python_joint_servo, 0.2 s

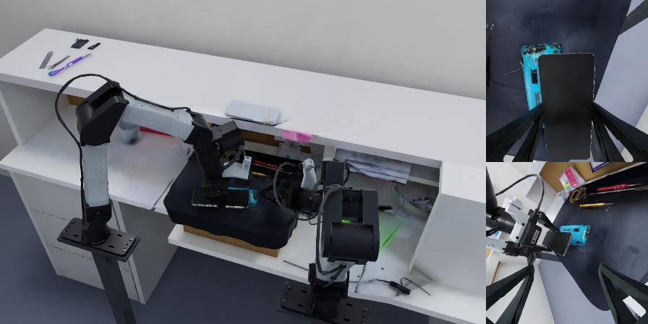R joints 13 67 21 0 -51 12, 219 -123 251, 24 86 -45, 51 -51 -69, 97. L joints -49 100 65 -43 6 25, 220 31 207, 7 -23 -97, -96 -27 0, 69. Camera -612 -325 1144, 70 25 -67, 34 -94 0
right.servo_j([0.229, 1.164, 0.371, -0.003, -0.895, 0.210])
right.gripper.move(0.097)
left.servo_j([-0.857, 1.739, 1.143, -0.749, 0.106, 0.436])
left.gripper.move(0.069)

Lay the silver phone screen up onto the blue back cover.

right.gripper.move(0.098)
left.servo_j([-0.845, 1.746, 1.136, -0.750, 0.109, 0.450])
left.gripper.move(0.056)
